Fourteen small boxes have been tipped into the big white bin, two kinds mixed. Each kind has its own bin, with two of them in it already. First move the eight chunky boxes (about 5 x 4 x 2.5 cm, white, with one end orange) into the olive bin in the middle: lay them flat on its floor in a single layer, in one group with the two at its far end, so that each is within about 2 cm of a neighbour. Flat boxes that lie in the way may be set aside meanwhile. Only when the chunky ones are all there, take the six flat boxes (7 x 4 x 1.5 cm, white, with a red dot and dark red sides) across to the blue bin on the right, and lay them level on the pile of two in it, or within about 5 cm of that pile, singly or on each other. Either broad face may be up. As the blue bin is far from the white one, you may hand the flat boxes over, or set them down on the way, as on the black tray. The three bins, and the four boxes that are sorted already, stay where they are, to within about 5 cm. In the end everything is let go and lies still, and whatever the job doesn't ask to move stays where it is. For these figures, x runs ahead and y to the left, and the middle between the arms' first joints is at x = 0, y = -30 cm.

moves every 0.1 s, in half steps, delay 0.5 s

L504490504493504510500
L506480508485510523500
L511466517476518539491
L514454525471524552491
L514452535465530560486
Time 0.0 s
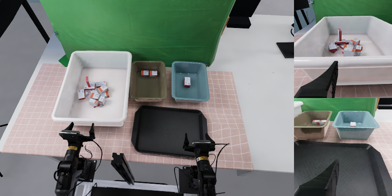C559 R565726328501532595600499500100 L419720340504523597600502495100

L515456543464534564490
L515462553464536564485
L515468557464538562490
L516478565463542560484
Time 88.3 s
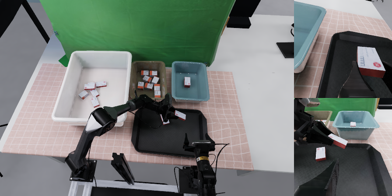C559 R565726328501532595600499500100 L545737362587549490497484401039

hold
hold
L508516502
L516532503502498500490
L528554502
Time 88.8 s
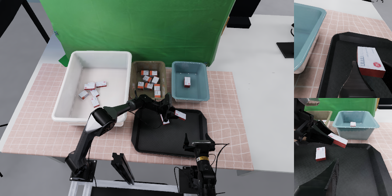C559 R565726328501532595600499500100 L545736362587548490497484401039

L538572502
L538570502
L534560502
L526542504
L520530505
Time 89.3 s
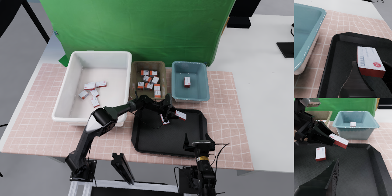C559 R565726328501532595600499500100 L547739361587548491498485401039

L512520503500500500517
L508514504500500500517
L506508502500500500512
L504510502
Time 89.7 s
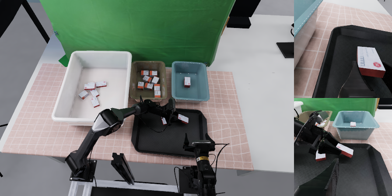C559 R565726328501532595600499500100 L552749361587549491498485401039

L496498502
L486484503
L476456503500500500506
L464430504498500500506
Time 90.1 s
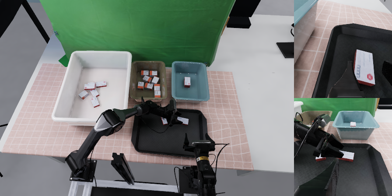C559 R565726328501532595600499500100 L553751361587548491498485401054

L455406521496498504520
L446394537492494506517
L422404567489486515521
L403414590489478517513
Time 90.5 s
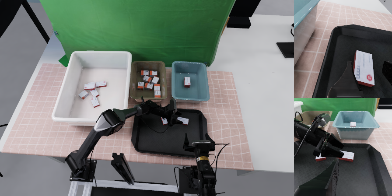C559 R565726328501532595600499500100 L553748361587548492498486401057

L384430601487472521507
L372442604487468525500
L366452598486464527500
L359456594488460527500
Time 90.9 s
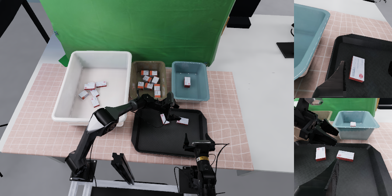C559 R565726328501532595600499500100 L547734365587549493501484401079

L353464589488456527500
L349466585488454527500
L344472579488450527500
L340476576488448527500
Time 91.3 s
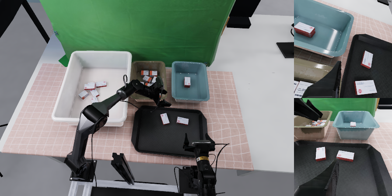C559 R565726328501532595600499500100 L527721384580559505522478405089

L336484570487446525500
L331486564487444525500
L327494556487442525500
L325498550487440525500
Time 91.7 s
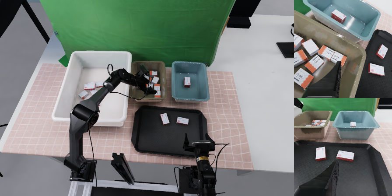C559 R565726328501532595600499500100 L506715396570569517544477413089

L322506541487440525500
L322514535487440523500
L321526527485442523500
L323538518483444523500
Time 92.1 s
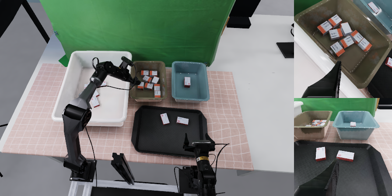C559 R565726328501532595600499500100 L480713407553580530570479432089

L324550506481446523500
L326560498479446523500
L335568488477448521500
L347568481475452519500
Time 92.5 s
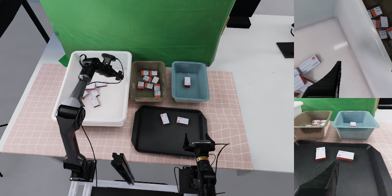C559 R565726328501532595600499500100 L452714414531587537590485460089

L393568486479468513500
L434568494482480509500
L466550498488490505500
L484532497492494504500
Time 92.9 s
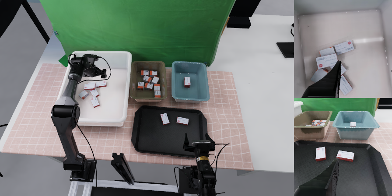C559 R565726328501532595600499500100 L425719416510593536599494489089

L488518497496496502500
L488514497
L488514497
L488512499
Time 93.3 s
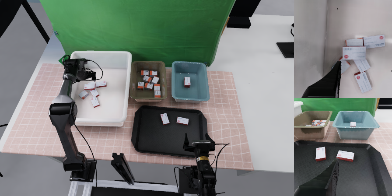C559 R565726328501532595600499500100 L409728414498596528600500506089

L492510500
L494508500
L496506500
hold
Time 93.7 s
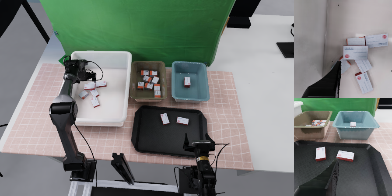C559 R565726328501532595600499500100 L409730414498596526600500507089

hold
hold
hold
L498518506
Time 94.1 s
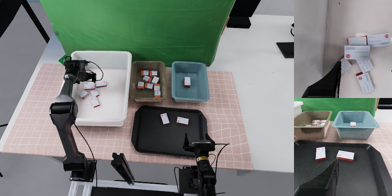C559 R565726328501532595600499500100 L409731414497597526600501507089

L497536512
L497560516
L497576518
L499572514
L499562512
L498542508
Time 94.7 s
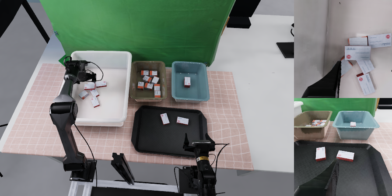C559 R565726328501532595600499500100 L408733414497597526600501508089

L498530508
L500516504500500500461
L500508502500500500461
L500502502500500500475
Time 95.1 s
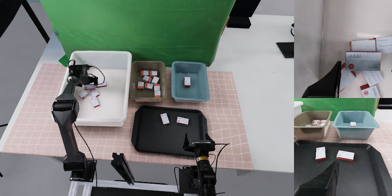C559 R565726328501532595600499500100 L408745416497597525600501508089

L500500502500500500485
L500484500500500500485
L502470500500500500485
L508442498502502500490
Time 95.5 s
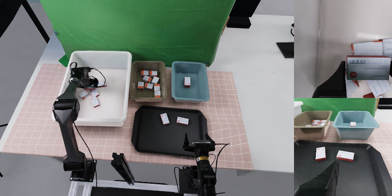C559 R565726328501532595600499500100 L408750417497597525600501508067

L516418497502504500490
L552400497506514502490
L586392495510524501490
L625396487512534499490
L645402479512540499490
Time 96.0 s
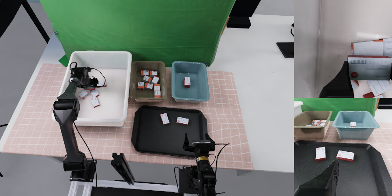C559 R565726328501532595600499500100 L408749417497597524600501508066

L650408469512542497490
L654412461512542497490
L651416451512542495490
L651420443512544495490
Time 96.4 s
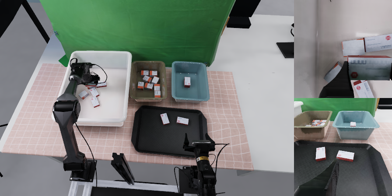C559 R565726328501532595600499500100 L415737416498597526600501502066

L648426431512544493490
L646434421512544493490
L643448407508546494490
L640460402506548496490
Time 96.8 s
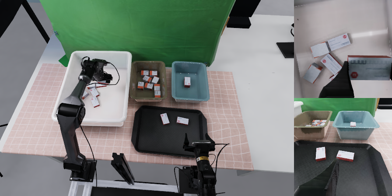C559 R565726328501532595600499500100 L442724411506595532597502477066

L636480396504548496490
L630496390502548498490
L620524389498548500490
L612542387494548502490
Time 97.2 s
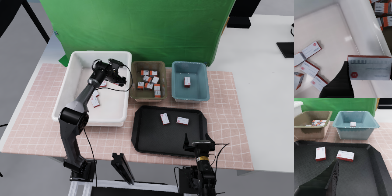C559 R565726328501532595600499500100 L462715402515593534590502457066

L598564388492546506490
L586576387490546509490
L570582394491542511490
L558582398491538511490
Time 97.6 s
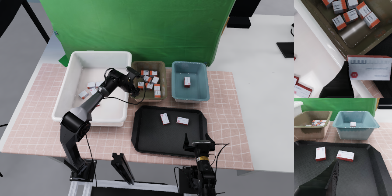C559 R565726328501532595600499500100 L484715385523593529576502435066

L540570432492524506490
L528560462496514502490
L517536485498506498490
L512514493
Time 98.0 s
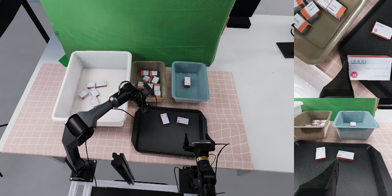C559 R565726328501532595600499500100 L500728365524596517555501416066

L510500493
L508496494
L508496494
L508496494
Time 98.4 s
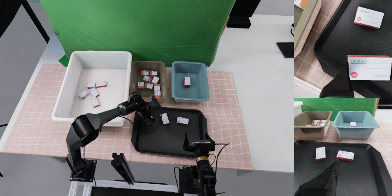C559 R565726328501532595600499500100 L504739357521597512546501411066

L506496494
L506498496
L504498498
hold
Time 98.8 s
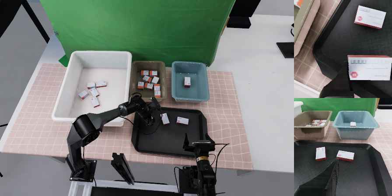C559 R565726328501532595600499500100 L504740357522597512546501411066

hold
hold
L501514490496498506490
L503530480491496511490
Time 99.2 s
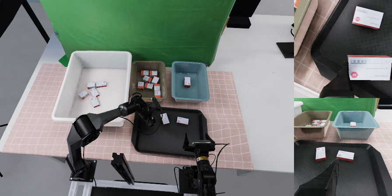C559 R565726328501532595600499500100 L505740356522597511545500411066

L505554480491494513490
L503570486493494512490
L502568496496496508490
L500564502
L498550504
L498540504
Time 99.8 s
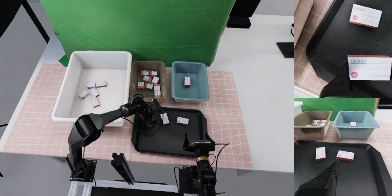C559 R565726328501532595600499500100 L506742354520597509545499411066

L496526504500498502520
L496518502500498502520
L494510502500498504514
L492510500
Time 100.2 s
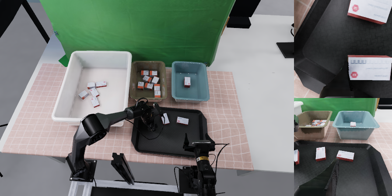C559 R565726328501532595600499500100 L507752352517598506547498412066

L490494501
L490478499
L486450505500496502500
L485422515502492500500
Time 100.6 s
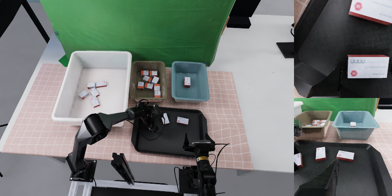C559 R565726328501532595600499500100 L508755353518598507547498412084

L472394542510480493488
L460382564516468491488
L443372583519456489486
L433366590521450487491
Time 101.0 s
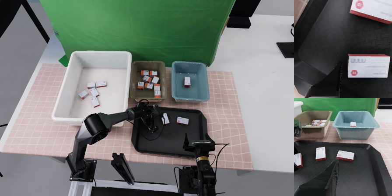C559 R565726328501532595600499500100 L507755353516598507548498412085

L417368589521446485495
L407370586521442485500
L389390585519436487500
L375406585517430489500
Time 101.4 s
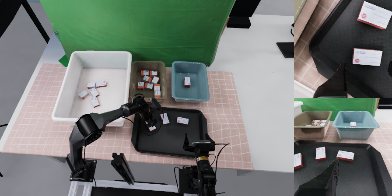C559 R565726328501532595600499500100 L503737360519597515559501419070

L359440584514422493500
L351466585510418495500
L346498577506418500500
L344522569502420502500
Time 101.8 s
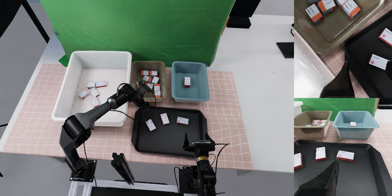C559 R565726328501532595600499500100 L492720373521593530578502438066

L341548557498422504500
L343566549496424504500
L342574539496426504500
L342572531498426504500
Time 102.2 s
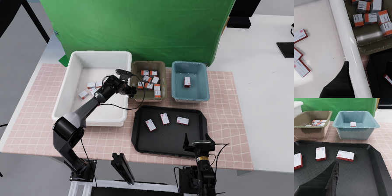C559 R565726328501532595600499500100 L471711387509590543597502476066

L337564522504426504500
L335558514508426504500
L342544507512430503500
L352534503516434503500
